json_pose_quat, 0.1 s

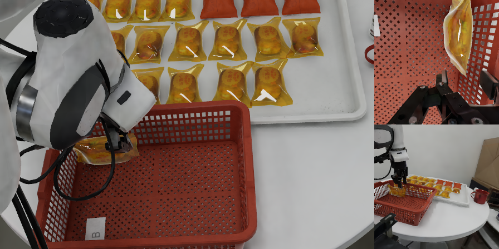R 484 103 94, 26 5 -96, 94 22 26, 50. Camera -97 -209 855, 61 21 -76, 19 -97 -12
{"arm": {"position": [0.484, 0.103, 0.094], "rotation": [0.087, 0.618, 0.775, 0.101], "gripper": 0.050}}

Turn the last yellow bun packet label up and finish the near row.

{"arm": {"position": [0.480, 0.098, 0.090], "rotation": [0.085, 0.631, 0.765, 0.098]}}
